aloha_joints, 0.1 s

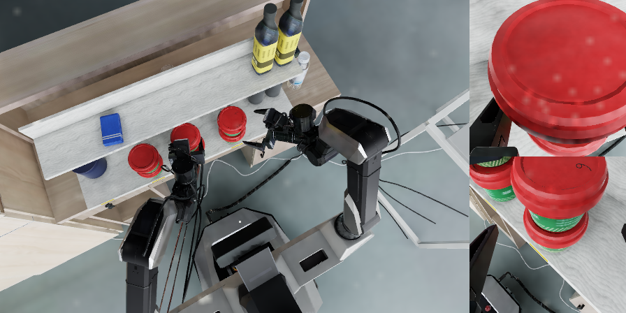R joints 6 113 -23 -70 33 -17, 390 -209 227, 69 61 -38, 66 -75 0, 105. L joints -42 137 -64 -57 20 -3, 457 -7 196, 86 -36 -36, -38 -92 2, 76. Camera 99 14 1117, 25 -14 -96, -48 -88 0
[-0.737, 2.388, -1.125, -1.000, 0.347, -0.055, 0.71, 0.099, 1.972, -0.404, -1.227, 0.569, -0.294, 0.99]

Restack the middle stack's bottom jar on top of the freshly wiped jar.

[-0.735, 2.381, -1.131, -0.964, 0.337, -0.046, 0.54, 0.097, 1.972, -0.406, -1.224, 0.574, -0.296, 1.00]
